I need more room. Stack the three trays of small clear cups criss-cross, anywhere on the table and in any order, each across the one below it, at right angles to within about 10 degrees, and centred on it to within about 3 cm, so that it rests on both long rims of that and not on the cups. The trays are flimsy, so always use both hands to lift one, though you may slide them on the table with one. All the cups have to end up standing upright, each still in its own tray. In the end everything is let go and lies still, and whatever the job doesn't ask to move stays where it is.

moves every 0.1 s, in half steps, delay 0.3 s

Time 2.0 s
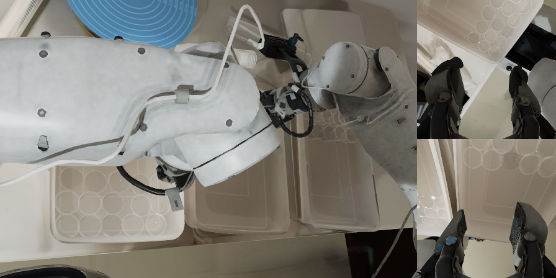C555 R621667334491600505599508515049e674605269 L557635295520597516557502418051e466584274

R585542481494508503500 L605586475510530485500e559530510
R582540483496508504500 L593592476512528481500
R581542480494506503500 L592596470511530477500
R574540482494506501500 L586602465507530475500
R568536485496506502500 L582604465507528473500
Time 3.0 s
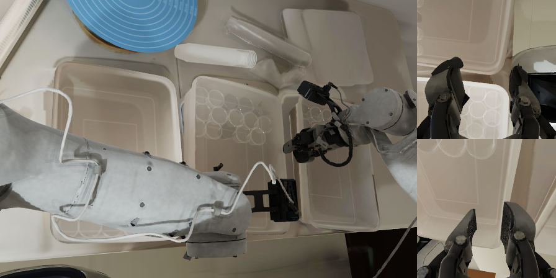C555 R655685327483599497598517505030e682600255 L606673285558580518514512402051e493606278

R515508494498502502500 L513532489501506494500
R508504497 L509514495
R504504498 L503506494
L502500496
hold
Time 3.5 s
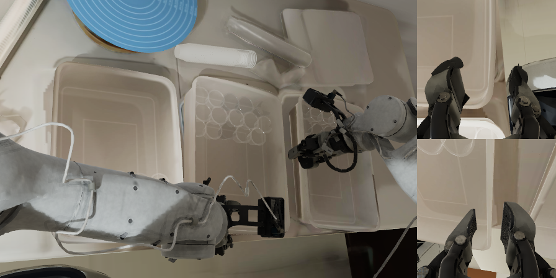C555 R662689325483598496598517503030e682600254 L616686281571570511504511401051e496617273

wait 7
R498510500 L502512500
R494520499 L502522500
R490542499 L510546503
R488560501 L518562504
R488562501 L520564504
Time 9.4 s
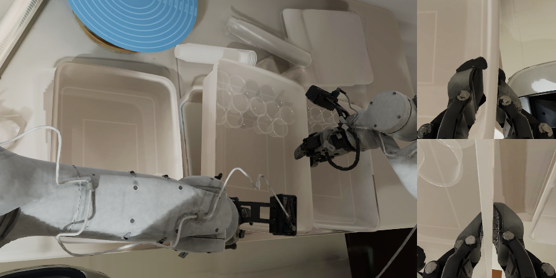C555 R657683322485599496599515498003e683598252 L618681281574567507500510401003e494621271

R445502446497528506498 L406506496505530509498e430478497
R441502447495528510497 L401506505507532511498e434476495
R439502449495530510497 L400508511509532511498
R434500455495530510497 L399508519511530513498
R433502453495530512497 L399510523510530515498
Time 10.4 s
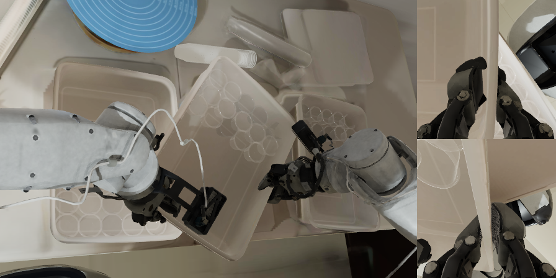C555 R631683302474597501583523450004e686591241 L576681284562576480451517414004e467607272

R441498472493520505497 L430510535507520513497
R442498476493518505497 L436510533507518511497e503452512
R444498478495518506497 L438510534507516511497e508444515
R442498478496518504497 L438510538507518513497
R442498480494518503497 L440510538505518513497
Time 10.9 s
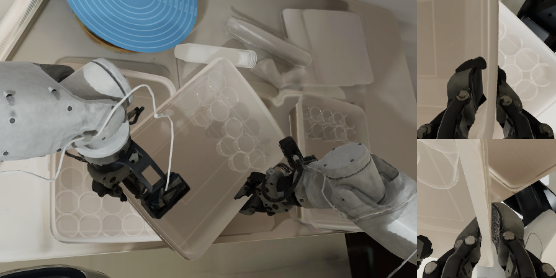C555 R617683296472596504569523432004e686592242 L559681291551582473433519428004e464600272

R438500479494518503497 L440510538505520511497
R436498481494518503497 L440508538505520511497e532448518
R432498479492520501497 L439508542503520510497e544444519
R428498480492522501497 L437506548505524513497
R422500482494524501497 L436506550503526510497
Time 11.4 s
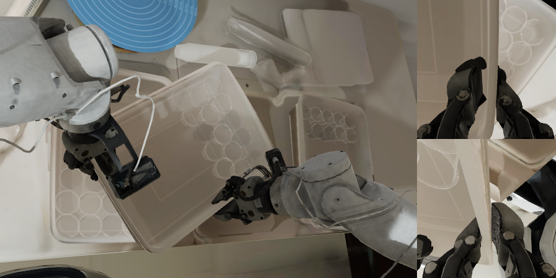C555 R604683292472596506555521419004e684597248 L546682298541585468420517442004e467591275

R418500481494526499497e462564558 L438506552501528508497
R416500481492528499497e451572559 L442506550499528506497
R413500483492528501497 L444504550501528506497
R421504488494524501497 L453506545502526504497
R431504491496522502497 L459510542500524504497
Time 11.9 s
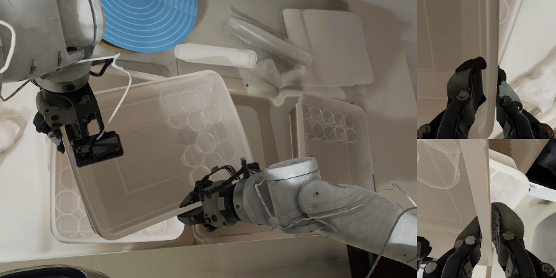C555 R587683288475597507536515408004e677607261 L532682309527588461408512463005e478584279

R443508492498518502497 L468514533500518502497
R452512493498514502497 L475518525502514502497
R466514494500508502497 L484518516500510500497
R481514494 L491516509
R490510495e495488513 L496512502
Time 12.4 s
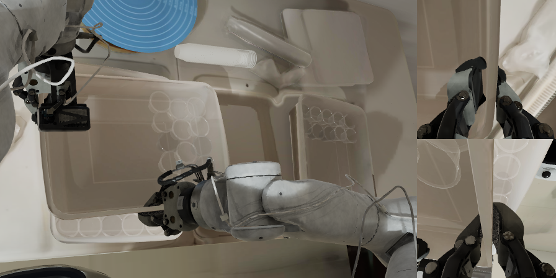C555 R571684286477597509515512402003e665620273 L521684318516589456402509483004e489589280

R492504495e499482514 L498508500
R496500498 L500504502
R496498498 Le508496501
R494498495 Le508494501
R494498497 L498500504
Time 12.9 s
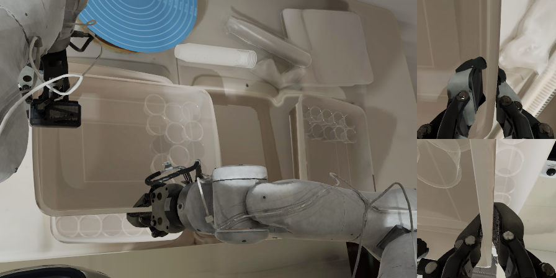C555 R568687286477597509513513402003e662621276 L520686320515588456401509486004e492593280

R494498497 L498500504
R496498498
R496498498
R496498498
hold
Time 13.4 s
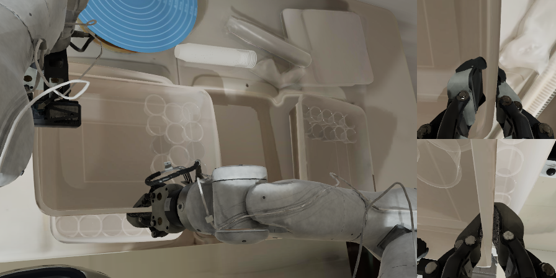C555 R568687285477597509513512402003e662621276 L520686320515588455401509486004e493593280

hold
R498498500500500502535 L500500502502500500535
R498498500500500500535 L500500502502500500535
R506504499498502498527 L500496500500500500527
R506506497498502498508 L498496502500500500508
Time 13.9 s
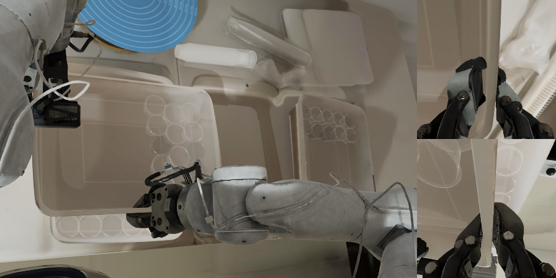C555 R567687285476597509513513402007e662621276 L520687320515588456401509486007e493593280

R504506496
R504506498
R504504498
hold
hold
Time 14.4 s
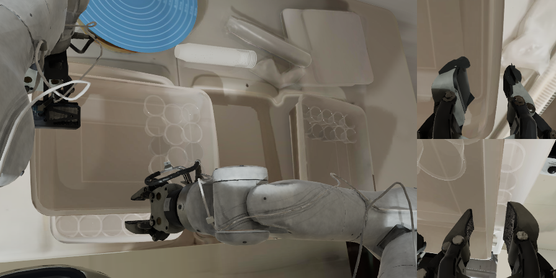C555 R567686285476596510513513402037e661621276 L520687320515588456401509486038e493593280

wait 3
R500488498 L500492500
R500476498 L500484500
R498442498 L498464502
R498416498 L496450502
R529416533504496504508e534436498 L513434493500496500500
R559430569508492505508e564420469 L530428483498494496500
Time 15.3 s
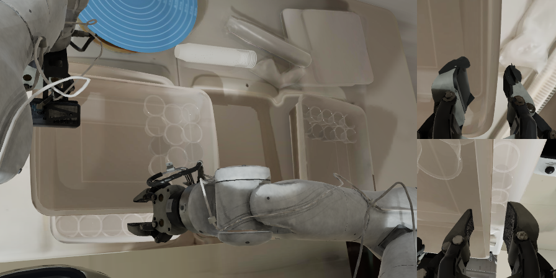C555 R568684284477597508512511401037e663619276 L520684320514588456401510487038e492590280

R597460593514496501510 L564448469497492492505
R609484588516496502506 L585470459497488490505
R625502576516498498506 L600486448495488487505
R628508564519496496500 L598490450495486487500
R631514550517494496500 L598494450495484489500
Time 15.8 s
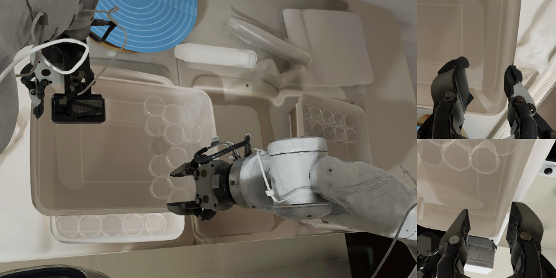C555 R581669295474596511518516403047e673605268 L528671316520587456403514482041e488578280

R634518541517492496500 L598494450495484489500
R639522533515492494500 L600496450495482487500
R640526525513490491500 L600500450493482487500
R641526521511488491500 L598500448493480489500e506516503
R641528517509486489500 L600500450493478489500e510516503
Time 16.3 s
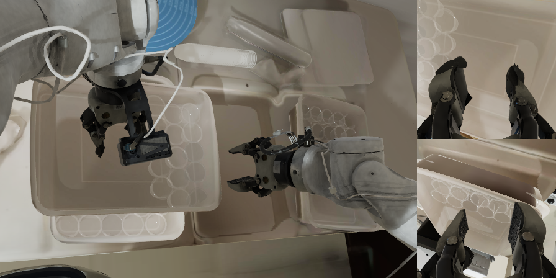C555 R612671309474593525527532409051e686593244 L553669305536584458408523468044e486576280

R643528515507484487500e497456474 L596500450493476489505
R639526513505482488500e497460490 L596502450493474489505
R642526511502478484500 L594502450493472491500
R641526513502476482500 L595502454493470489500
R639522517502472482500 L591502455493470489500
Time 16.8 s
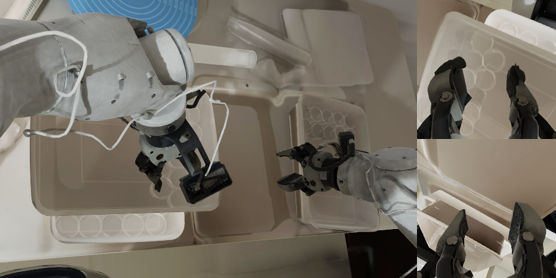C555 R645677315476592531543538418051e687583231 L578668295553577466421531448047e487581280

R635522516500470480500 L587504459493468489500
R631520518498468478500 L580506464491466491500
R625518519499466476500 L574508466491464491500
R620516523499466474500 L565512471491464493500
R614514524501464472500 L562514468489464493500
